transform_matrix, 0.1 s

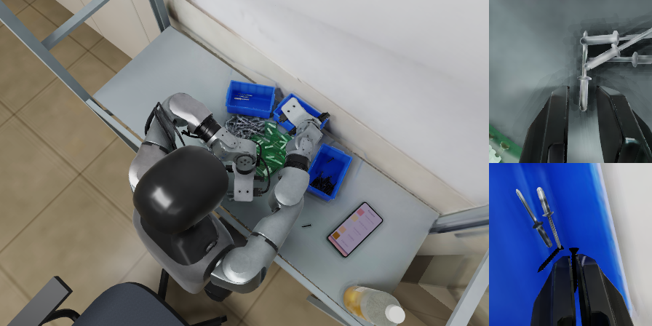R 468 1 44, 61 31 -73, 79 -23 56, 2. L 183 9 13, -22 -16 -96, -64 77 1, 16. Camera 30 -128 881, 23 20 -95, 67 -74 0
right matrix: -0.006 0.793 0.610 0.468 0.921 -0.233 0.311 0.001 0.389 0.563 -0.729 0.044; gripper: 0.002
left matrix: -0.738 -0.638 -0.219 0.183 -0.617 0.770 -0.164 0.009 0.273 0.014 -0.962 0.013; gripper: 0.016

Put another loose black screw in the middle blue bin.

right matrix: -0.007 0.800 0.600 0.466 0.925 -0.223 0.307 0.000 0.379 0.558 -0.738 0.040; gripper: 0.000
left matrix: -0.736 -0.641 -0.217 0.183 -0.622 0.767 -0.159 0.010 0.268 0.018 -0.963 0.010; gripper: 0.017
